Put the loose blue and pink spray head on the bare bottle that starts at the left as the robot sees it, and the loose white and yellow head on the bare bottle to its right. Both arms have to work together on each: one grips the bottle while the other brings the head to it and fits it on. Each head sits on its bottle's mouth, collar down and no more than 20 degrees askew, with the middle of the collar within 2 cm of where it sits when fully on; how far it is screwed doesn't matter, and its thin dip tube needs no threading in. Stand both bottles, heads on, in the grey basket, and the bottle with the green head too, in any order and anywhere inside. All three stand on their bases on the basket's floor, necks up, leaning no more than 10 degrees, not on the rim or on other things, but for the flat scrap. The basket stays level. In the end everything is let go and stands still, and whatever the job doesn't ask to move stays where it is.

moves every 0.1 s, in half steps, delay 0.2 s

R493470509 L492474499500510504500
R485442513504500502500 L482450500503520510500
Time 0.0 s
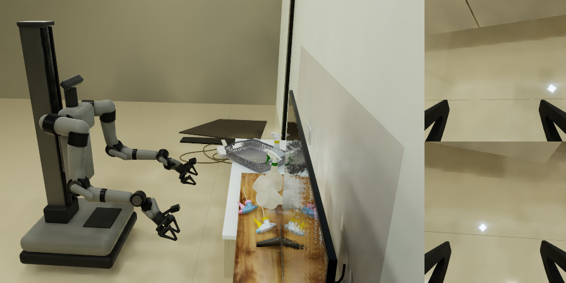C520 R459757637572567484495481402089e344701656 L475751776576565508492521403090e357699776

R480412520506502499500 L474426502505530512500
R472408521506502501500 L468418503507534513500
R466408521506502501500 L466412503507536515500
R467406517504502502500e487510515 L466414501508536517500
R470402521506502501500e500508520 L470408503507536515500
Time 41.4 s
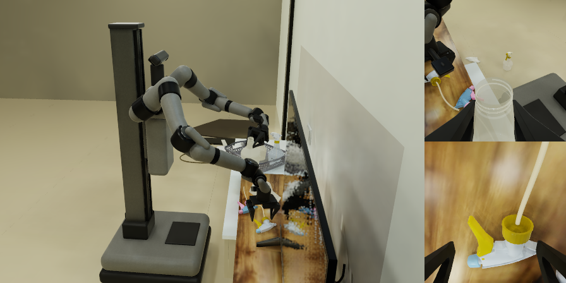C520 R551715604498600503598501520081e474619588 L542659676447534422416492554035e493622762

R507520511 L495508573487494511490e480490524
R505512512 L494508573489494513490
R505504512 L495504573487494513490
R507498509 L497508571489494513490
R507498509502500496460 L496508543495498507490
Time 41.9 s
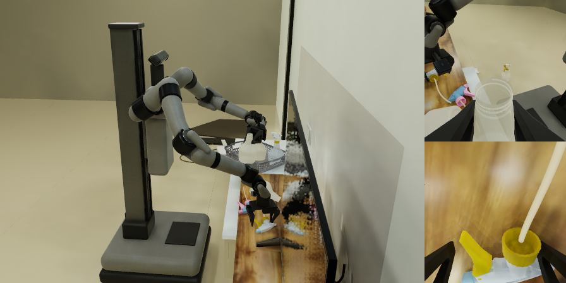C520 R551720604498600503598501520081e475622590 L542660693449519416414489549035e488621768

R509498509502500496460 L493502513
R505498508502500498460 L494496501
R505498508502500498460 L494496499
R505498508502500498460 L494496497
R503498506502500500460 L494496497
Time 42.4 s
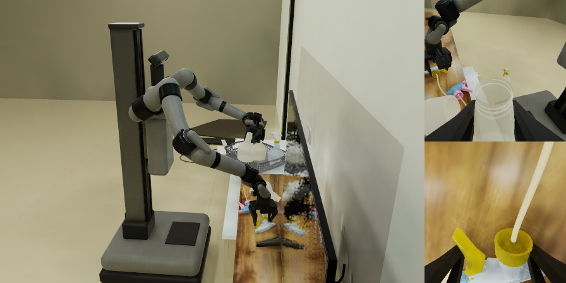C520 R552720604499600503598500520060e475622590 L542662702452514413412487546035e485622770

R500470504 L496498496
R500440502
R495422507497496494490
R492418501495492486490
R486438503495492488490
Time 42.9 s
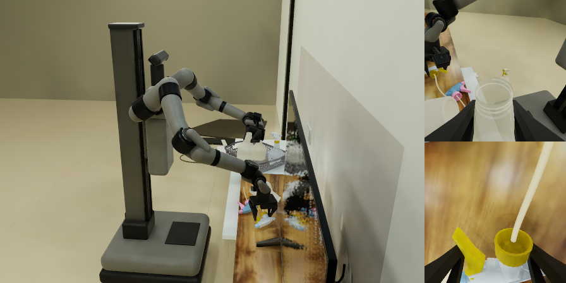C520 R552714609500600506598498522060e474620588 L542662701451514414413487547035e485622770

R479456514494488484490
R475462531495480474490
R470462541495474470490 Le506486497
R471460535495476470490 Le506484497
R477456530495478470490 L506494503
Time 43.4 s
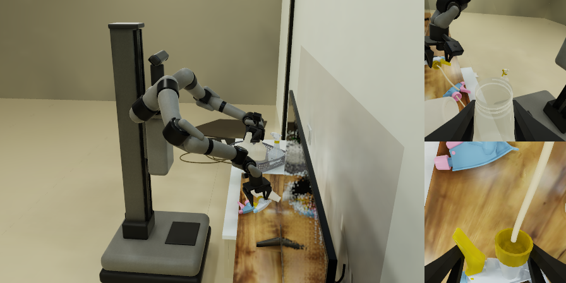C520 R548702617517598506592482536060e467609582 L541662701450514414413487548035e486622770

R475456535495478470490 L508492503
R478458536493478471490 L504498502
R478460538495478470490
R482458540495478468490
R482460540495476470490
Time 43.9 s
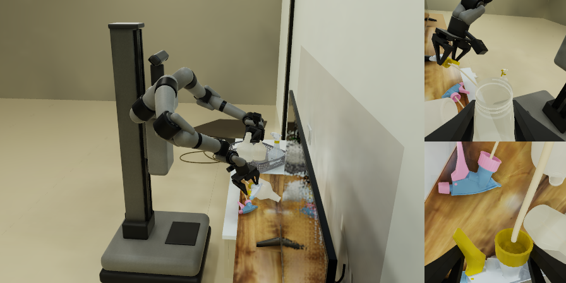C520 R542692630541591510574461555060e460603578 L541661701450514414413487548035e486620769

R484460542495476470490
R488458539495478468490
R488458541495478470490 Le504486498
R490460543495476470490 Le506486497
R496458543497476470490 L502496500
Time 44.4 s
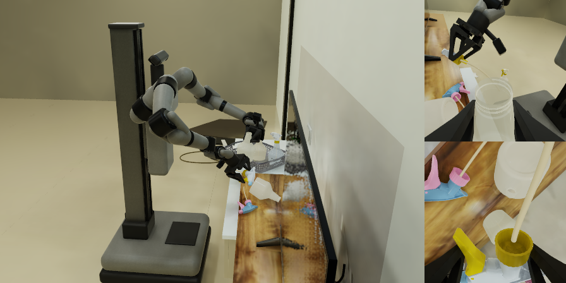C520 R538683643561577519547446570060e456600578 L541662701450514414413487548035e486620769

R494460543497476470490 L502494500
R497458547497476470490
R497458549497476470490
R501456552497476468490
R501458552497476468490
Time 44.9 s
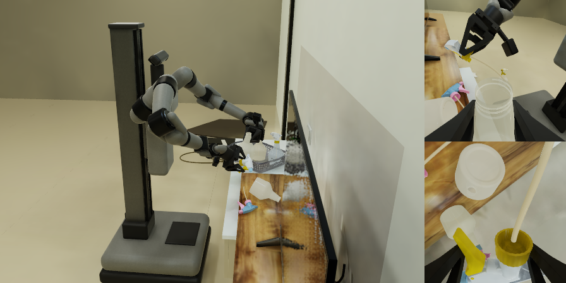C520 R536673654574560531515440578060e456600578 L541661701450514414414487548035e487619769

R505460550497476470490e523496512
R507462548497476470490e527494513
R513456549495474468490
R513454551497474468490
R511460551497476470490
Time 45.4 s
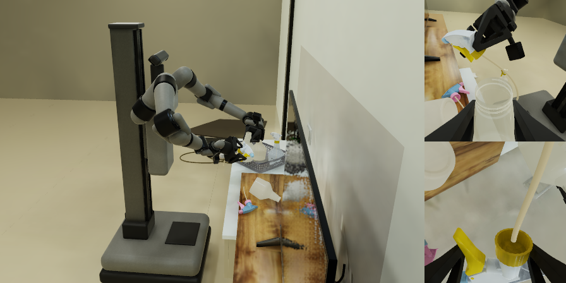C520 R537663668579540548482442579060e460601580 L541661701450514415414487549035e487619769

R515462549497476470490
R519458550497476468490 Le504488498
R523454548497476466490 Le506488497
R521456550497474468490
R523456550497474468490 L504496498
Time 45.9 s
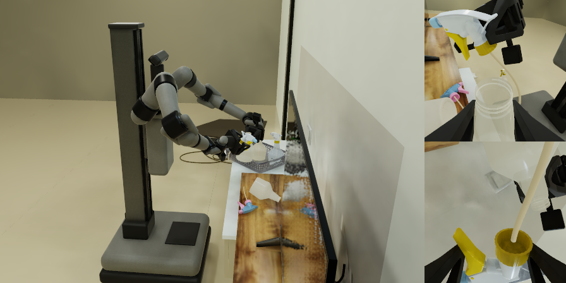C520 R540654681574520564450452573060e467604584 L541662702450513415414486549035e487618769

R525456550497476468490
R523460550495474468490
R521462548495476470490
R520464542495480472490
R513472533498484480490
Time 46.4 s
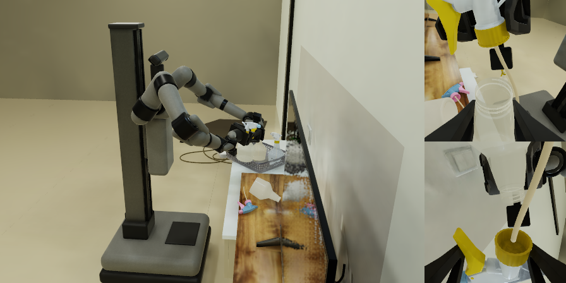C520 R545644693561503579425471559060e475607589 L541661701450514415414487548035e488617769

R513490527499490488490
R512502523497494492490
R510506521497496494490e523496524
R510504517499496494490e520492522
R508502515
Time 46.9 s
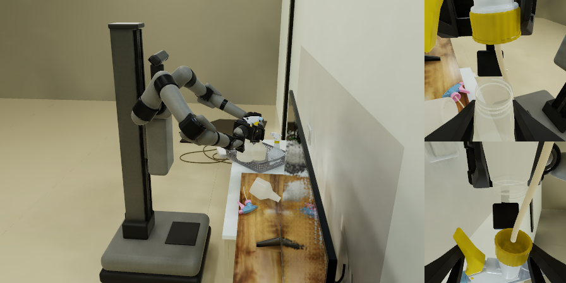C520 R548641701552497585416483551060e481609594 L541661701450514414414487548035e488617769

R507500513500498496490
R505502512
R507504511500498496490
R505502510e514488517
R504498504e511484513 Le504488498
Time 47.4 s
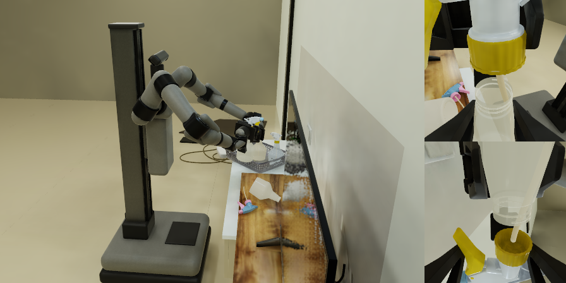C520 R550643705550496587414485549060e485610598 L541661701450514414414487548035e488617769

Le504488498
R504496498 L502496500
R504496496 L502496500
R504496496
R504498498
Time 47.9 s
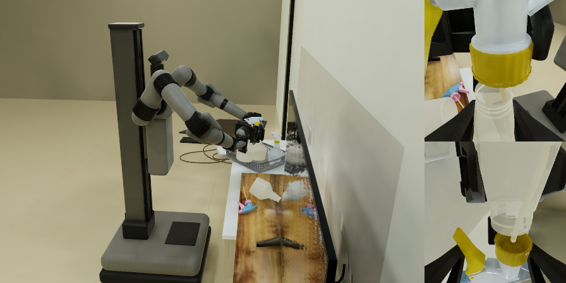C520 R550643706549495587413487548060e486609600 L541662701450514414414487548035e488616768

hold
hold
hold
hold
hold
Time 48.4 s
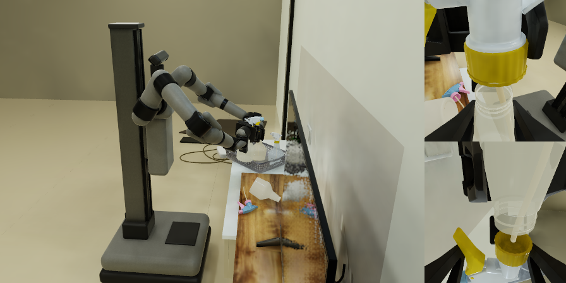C520 R550643706549495587413487548060e486609600 L541661701450514415414487549035e488616768

hold
R498506496
R495514492
R495522490498500500490
R495524492e503496506
R494518497e505492508
R494514503
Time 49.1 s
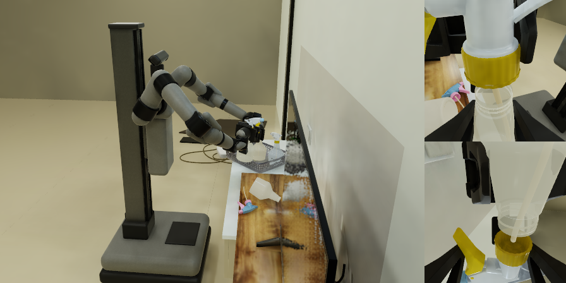C520 R550645705550495587414487549060e486609601 L541661701450514414414487548035e488616768

R498504504
R498508502
R496510502
R494514505e507498511
R492514505e509496513
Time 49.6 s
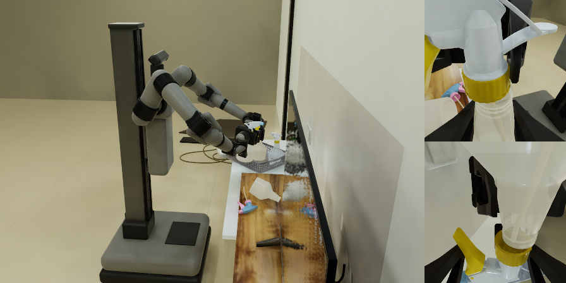C520 R550648704550496586414487549060e487609602 L541662701450514415414487549035e488616768

R496514502
hold
hold
hold
hold
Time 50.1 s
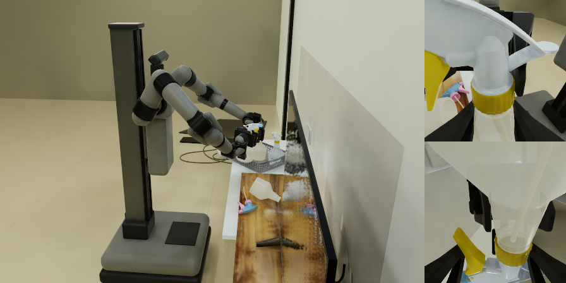C520 R549651704550495587414487549060e488609603 L541662701450514414414486548035e488616768

hold
hold
hold
R500498500500498500519
R500498500500498500519
R500498500500500500518
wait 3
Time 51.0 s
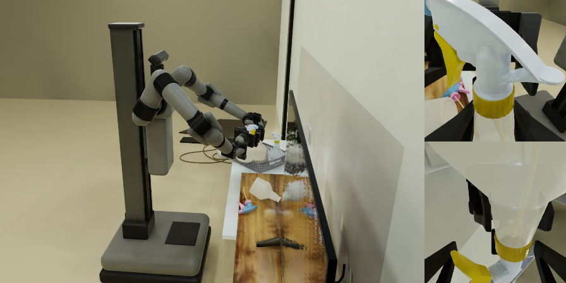C520 R549651704549495587413487548076e488609603 L541662701450514414414487548035e488616768

hold
R488498477
R475500454
R469510433499504506500
R472516424497506510500
R476510442499506510500
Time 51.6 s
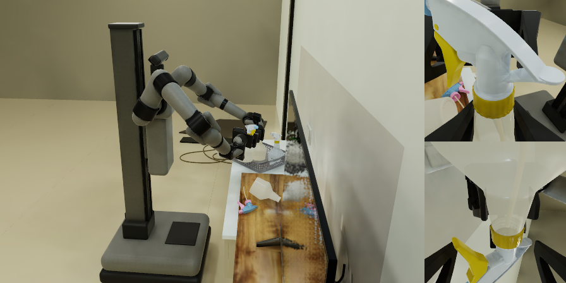C520 R546652700549496587414486548077e486608601 L541662701450514414413487548035e488616769

R494516456500510520500 L490496519502488500490
R503524468499514530500 L482494540502478498490
R503532472497516534500 L471498565504470500490
R503532470498516534500 L468504574504466500490
R504520477498512522500 L473506553504476502490
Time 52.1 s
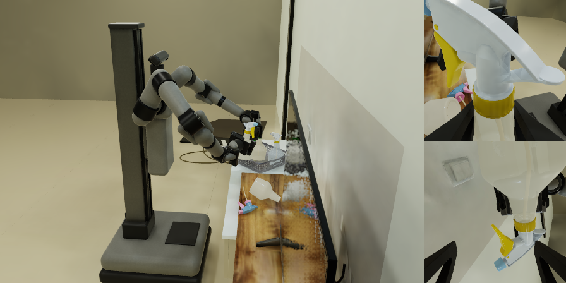C520 R543656688557505582422471556077e479604594 L540659705458514410409489540035e484612773

R506520477498512522500 L477504551504476502490
R507526475497516530500 L474498555502470500490
R506520477498512522500 L477502549502476500490
R507518475498512522500 L486510558504474500490
R507526473499516530500 L490510561502468498490
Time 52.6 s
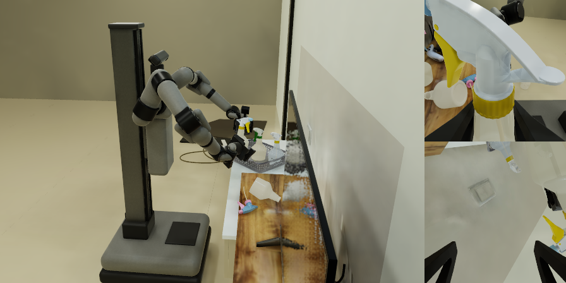C520 R543663684562521576438454563077e477602592 L534659719481517403402489517035e472601781

R506514479498512520500 L489510545502476502490
R508512477498512518500 L501518548504476502490
R509520475499514526500 L513520553502472498490
R510516479498512520500 L507518546502476500490
R508514479498512518500 L513528549502476504490
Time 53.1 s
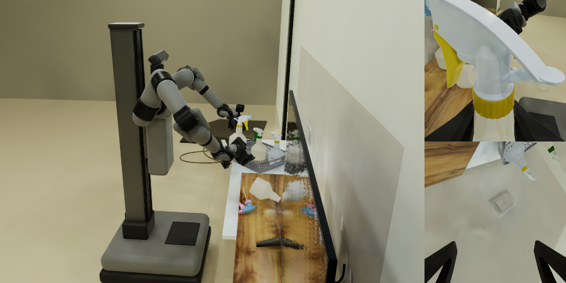C520 R544669680563535570455443569077e476601590 L534660731503518402400492495035e466595783

R508516479498512524500 L527530550500474500490
R508514477498512524500 L531532551502474500490
R510514477498512520500 L531532545502478500490
R508518477498514522500 L539532546502476498490
R508518477498512524500 L541534550502474498490
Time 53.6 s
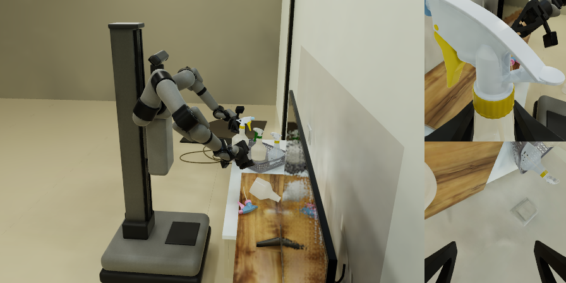C520 R545674676561548563474437573077e475600590 L540667744524521405404492474035e466597783

R507520473499514526500 L531534553500472498490
R507524471497516528500 L528530559500470498490
R507520473496512522500 L517524551502476500490
R509520473498512522505 L509518553502474498490
R509524471499516528505 L506514564502470496490
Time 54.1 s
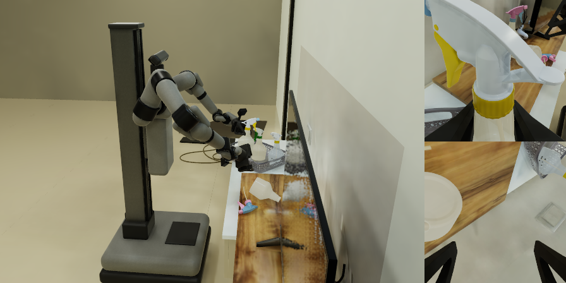C520 R546680672554562557497434575077e475599589 L549673758546521414412494452035e467603783

R508520477498512522500 L499516554502476500490
R504520479498512522500 L490510557504476502490
R504524478499514528500 L483504566502472500490
R504520483498510522500 L482504560504476500490
R505518485498510520506 L477506555502476500490
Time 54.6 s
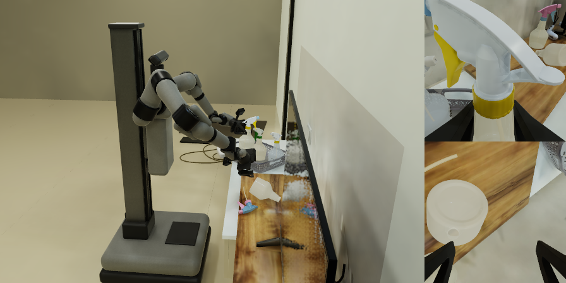C520 R547685666546573550520437575081e476599589 L551675771564520426425497434035e466604783

R501522488500512524506 L477502555502474500490
R505520485500512524500 L473502555502476502490
R501512492499506514500 L483502534502488502490
R499508494499504510500 L487500525502490500490
R499510494499504512500 L487502527500488500490
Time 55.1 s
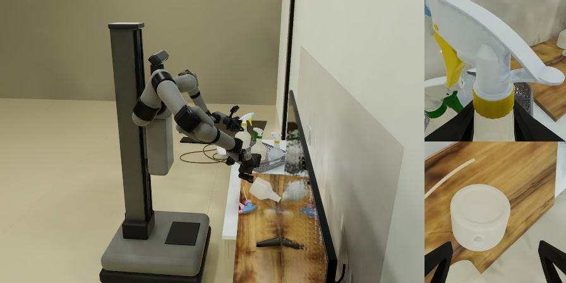C520 R549690662536582545538443573085e477600590 L547675785578521441439499420035e463601784

R503510492499506512500 L485504530500486500490
R503508494501504510500 L486504523502490500490
R500506498501502508500 L486504518502492502490
R499506494499504506500 L488502517500492502490
R500504496501504506500 L488502517500492502490
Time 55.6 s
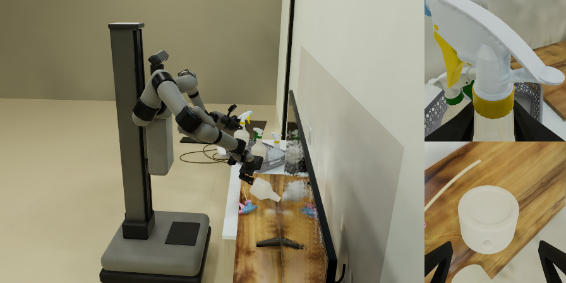C520 R549692660530584544545447571085e478601591 L545674791583520448446501416035e462600784

R502504496501504506500 L489502515500492500490
R503506494499504508500 L487504515500492500490
R502504498 L491504509
L492504505
L494504503
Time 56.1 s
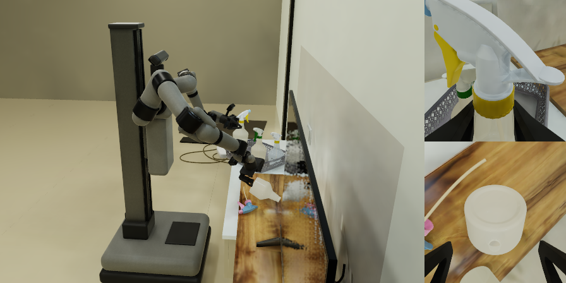C520 R549694659527586543550449570085e479602591 L544674794586519452451501413035e462599784

L494504503
L494504501
L494504501
L494502501
hold
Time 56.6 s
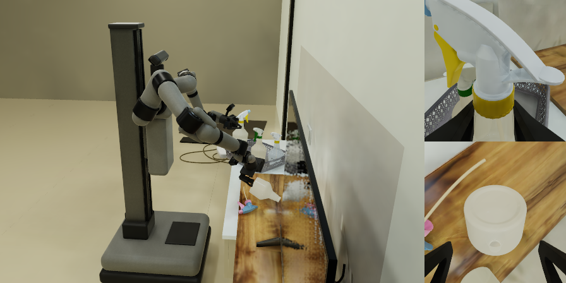C520 R549694659527586543551450570085e479602592 L544674794586520453452501412035e462600784

hold
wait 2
R503516510 L500524500
R506532519 L500548500
R507548531 L502570496
R512552535502500500500 L501576490
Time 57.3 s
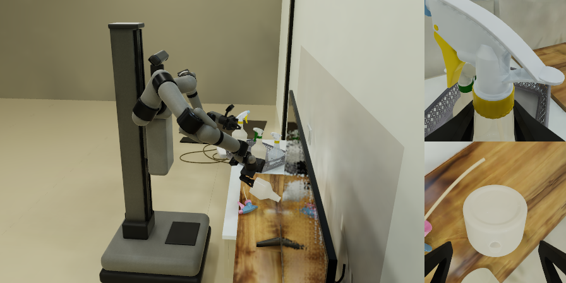C520 R549696660526586543551450570085e480604593 L543677796586520454453501412035e462602784

R510534523 L501550492
R510526521 L499548490
R516530518 L501554494
R514530519 L503548494
R506524518 L496542484
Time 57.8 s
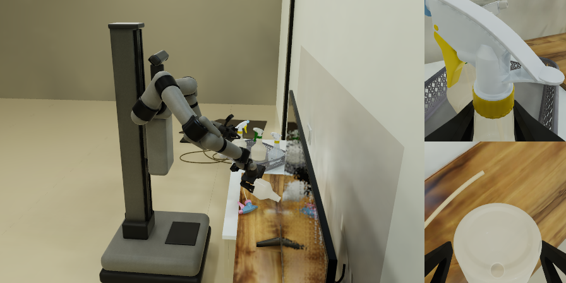C520 R551706666525587543552451570085e484612597 L543691796587520455454501411035e463615783

R507510507 L499520490498504502525
R506500501 L502502498500502500525
R506496501 L502496498500502500523
R504496502 L502498498500502500505
R504496502 L502498500
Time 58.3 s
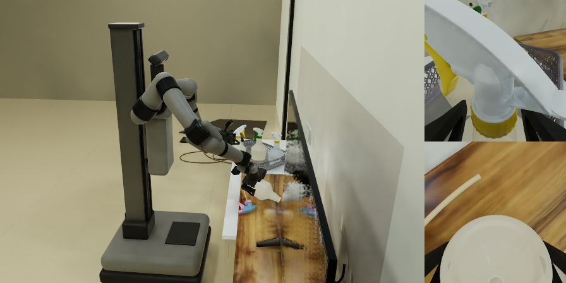C520 R552710668525587543552451570086e486616601 L543698795587520454453500412056e464623781

R504496502
R502496502
R502496500500500500460
R502498500500502500460
R502498500500500500460
